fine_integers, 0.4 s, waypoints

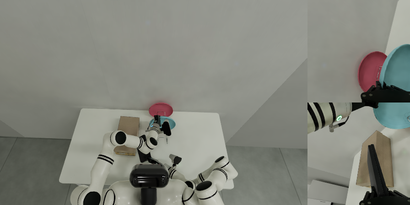R 272 9 162, 60 73 -34, 13 -51 -85, 20. L 528 -74 231, 82 -21 -53, -57 -26 -78, 4. Camera -83 -3 1300, 57 -3 -82, -2 -100 2
27177,902,16171,-19812,2441,-7483,1962,52774,-7422,23127,-18417,15769,-12068,375

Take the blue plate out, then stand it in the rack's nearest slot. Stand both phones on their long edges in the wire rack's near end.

25978,-7683,13706,-23741,73,-9902,0,54019,-7316,28855,-18294,15601,-12207,0
